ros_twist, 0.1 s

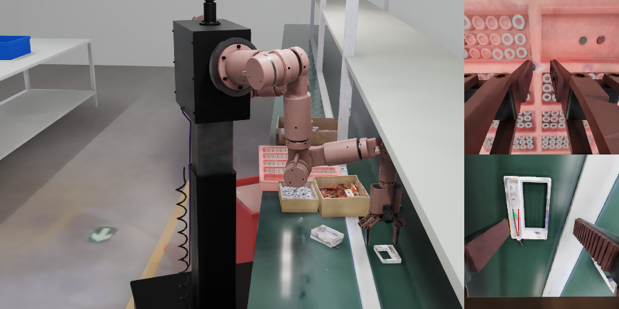R 405 -442 31, 0 0 -100, -98 21 -1, 78. L 387 131 66, -1 0 -100, -94 33 0, 23. Base. Camera -451 -1706 849, 28 90 -34, 96 -29 0

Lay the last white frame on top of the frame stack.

right_twist: {linear: {x: 0.017, y: -0.011, z: -0.004}, angular: {x: 0.00, y: 0.00, z: -0.03}}
right_gripper: {position: 0.079}
left_twist: {linear: {x: 0.012, y: -0.001, z: 0.002}, angular: {x: 0.00, y: 0.00, z: 0.00}}
left_gripper: {position: 0.024}
cmd_vel: {linear: {x: 0.000, y: 0.000}, angular: {z: 0.00}}
